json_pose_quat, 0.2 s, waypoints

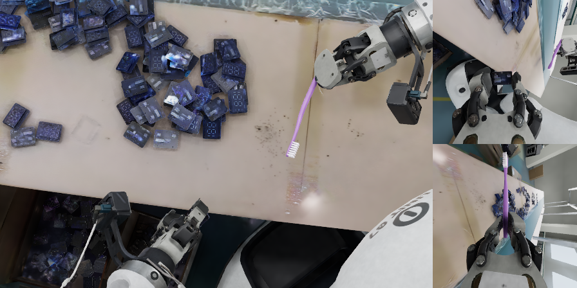R 322 -135 154, 18 90 -40, 50 27 83, 10. L 275 156 103, 27 -70 -66, -1 -69 73, 42. Camera 209 156 1009, 15 -11 -98, -59 -80 0
{"right": {"position": [0.322, -0.135, 0.154], "rotation": [0.070, -0.266, -0.793, -0.544], "gripper": 0.010}, "left": {"position": [0.275, 0.156, 0.103], "rotation": [0.392, 0.910, 0.052, 0.128], "gripper": 0.042}}

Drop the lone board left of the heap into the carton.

{"right": {"position": [0.302, -0.139, 0.135], "rotation": [0.100, -0.351, -0.780, -0.508], "gripper": 0.000}, "left": {"position": [0.278, 0.198, 0.086], "rotation": [0.293, 0.939, 0.096, 0.150], "gripper": 0.000}}
